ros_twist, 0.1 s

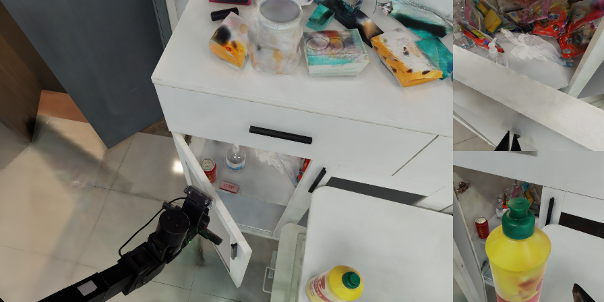R 198 -234 199, 91 31 -28, 33 -94 1, 87. L 398 86 64, 78 -33 -53, -41 -91 -3, 0. Camera 153 -10 788, 50 9 -86, 17 -99 0

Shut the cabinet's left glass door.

right_twist: {linear: {x: -0.097, y: -0.031, z: 0.109}, angular: {x: -0.06, y: 0.19, z: 0.01}}
right_gripper: {position: 0.088}
left_twist: {linear: {x: 0.086, y: -0.113, z: -0.007}, angular: {x: -0.09, y: -0.14, z: 0.05}}
left_gripper: {position: 0.000}
